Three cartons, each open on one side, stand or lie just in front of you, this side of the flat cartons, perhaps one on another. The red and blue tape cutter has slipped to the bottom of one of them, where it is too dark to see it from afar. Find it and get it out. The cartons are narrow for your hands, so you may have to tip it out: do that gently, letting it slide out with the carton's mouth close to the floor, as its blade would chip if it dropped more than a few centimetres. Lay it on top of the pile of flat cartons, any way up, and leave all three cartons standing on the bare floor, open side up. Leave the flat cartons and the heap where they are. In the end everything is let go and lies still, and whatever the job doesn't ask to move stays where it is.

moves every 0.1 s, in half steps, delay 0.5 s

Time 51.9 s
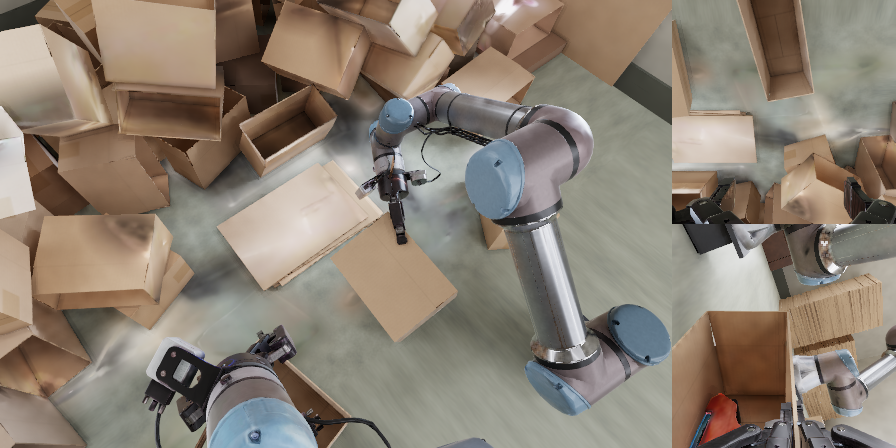C562 R542736359511517402476405481003 L465653278470587540420500440088

R522526513486498520497
R539548521475496535497
R552566530468496546497
R562564536463494555497
R568556539460494561497
R572542544458494562497
R575530544457492563496
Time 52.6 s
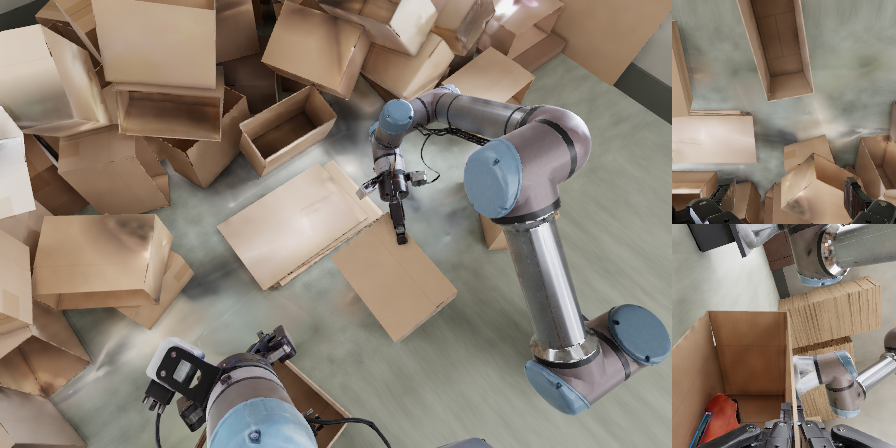C562 R543738360510514402481403484003 L465653278470587540420500440088

R572522544460492561496
R570516542461492559496
R558512534469494550496
R548508528475496542496
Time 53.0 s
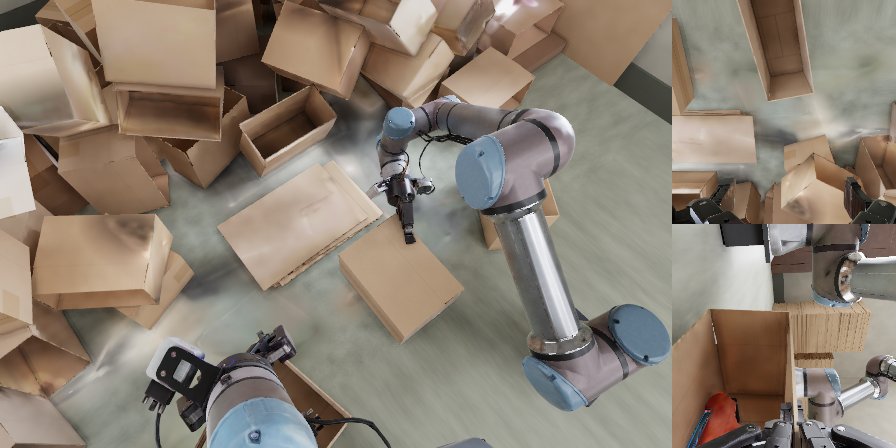C562 R551746365511501401504400500003 L465653278470587540420500440088

R539506521482496534496
R533504517485496529496
R530504516487496525496
R529502515488498523496
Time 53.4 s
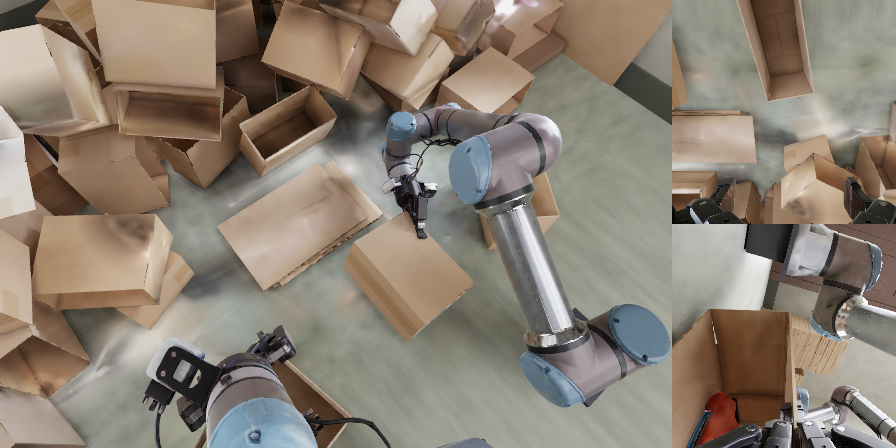C562 R559748370516488402528406516003 L465653278470587540420500440088

R527502513488498523496
R526502512488498523496
R526502512490496525496
R525500510491496523496
